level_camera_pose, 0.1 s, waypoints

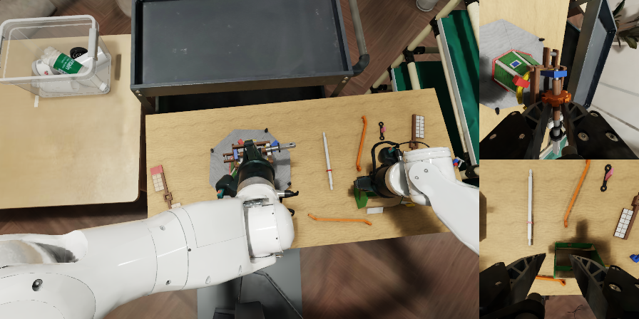R 359 764 112, 0 100 8, 100 0 7, 39. L 40 633 173, 4 70 72, -22 -69 68, 12. Camera 861, 0 97 24, 100 0 0
R590691278500600508600500507039 L510658293504570572478431568012

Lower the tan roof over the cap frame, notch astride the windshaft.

R590691278500600509600500507040 L510658293502568573478429567000
